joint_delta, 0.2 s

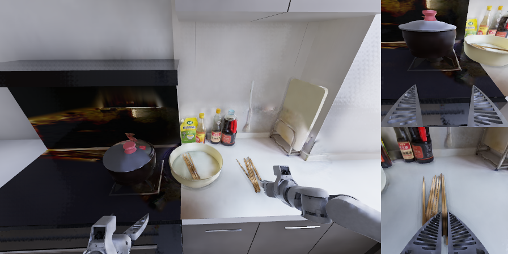R joints -59 -66 -18 -117 80 -21 -37, 575 -339 20, 76 -3 -65, -5 -100 -1, 10. L joints 110 0 -4 -149 -2 28 -3, 378 250 67, 87 0 -50, 0 -100 0, 119. Base. Camera 48 26 642, 87 0 -50, -1 -100 0

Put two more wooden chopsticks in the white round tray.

R499488516474518488481494 B500500500
